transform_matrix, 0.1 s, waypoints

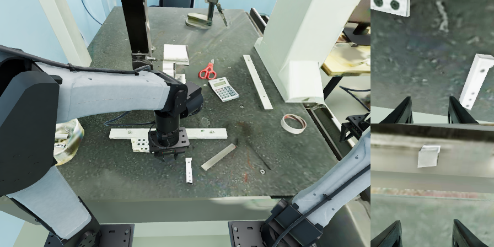R 239 -538 68, -1 -1 -100, -100 -8 1, 45. L 203 36 74, -4 2 -100, 18 -98 -3, 34. Camera -84 5 559, 65 -3 -76, -3 -100 2
right matrix: 0.085 -0.996 -0.007 0.239 -0.996 -0.085 -0.014 -0.538 0.013 0.008 -1.000 0.068; gripper: 0.045
left matrix: 0.984 0.175 -0.038 0.203 0.176 -0.984 0.023 0.036 -0.033 -0.030 -0.999 0.074; gripper: 0.034

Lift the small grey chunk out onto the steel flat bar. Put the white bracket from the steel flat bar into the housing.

right matrix: -0.006 -1.000 -0.001 0.242 -1.000 0.006 0.010 -0.573 -0.010 0.001 -1.000 0.042
left matrix: 1.000 0.014 -0.009 0.193 0.014 -1.000 0.003 -0.009 -0.009 -0.003 -1.000 0.065; gripper: 0.035
